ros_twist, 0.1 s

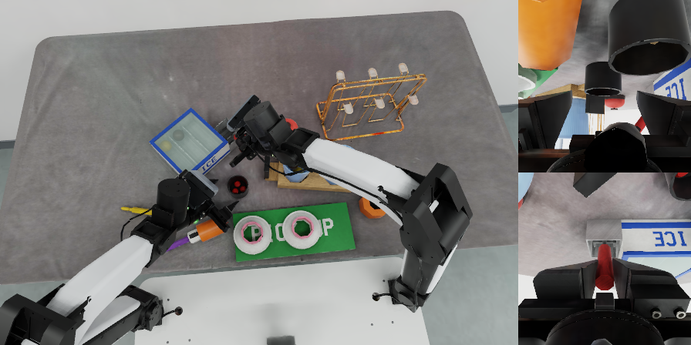R 387 50 96, 50 44 -74, -65 76 1, 17. L 262 109 53, 49 -61 -63, 78 63 -1, 74. Camera 35 33 796, 35 -2 -94, -8 -100 -1

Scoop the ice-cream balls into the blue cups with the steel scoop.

right_twist: {linear: {x: -0.003, y: 0.003, z: 0.006}, angular: {x: 0.00, y: 0.00, z: 0.00}}
right_gripper: {position: 0.000}
left_twist: {linear: {x: 0.000, y: 0.000, z: 0.000}, angular: {x: 0.00, y: 0.00, z: 0.00}}
left_gripper: {position: 0.074}
